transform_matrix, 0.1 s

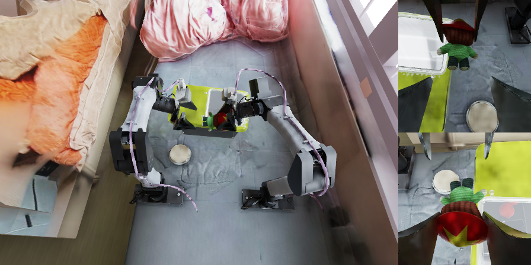R 257 -12 223, 0 92 -38, 100 -1 -2, 63. L 252 88 247, -1 -94 -34, -100 1 1, 86. Camera -195 39 940, 48 3 -88, 5 -100 -1
right matrix: 0.023 1.000 -0.002 0.257 0.383 -0.007 0.924 -0.012 0.923 -0.022 -0.383 0.223; gripper: 0.063
left matrix: 0.009 -1.000 -0.012 0.252 -0.344 0.008 -0.939 0.088 0.939 0.012 -0.344 0.247; gripper: 0.086

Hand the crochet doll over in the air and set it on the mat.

right matrix: 0.023 1.000 -0.003 0.257 0.383 -0.006 0.924 -0.012 0.923 -0.023 -0.383 0.223; gripper: 0.035
left matrix: 0.016 -1.000 -0.002 0.254 -0.353 -0.004 -0.935 0.089 0.935 0.016 -0.353 0.244; gripper: 0.087
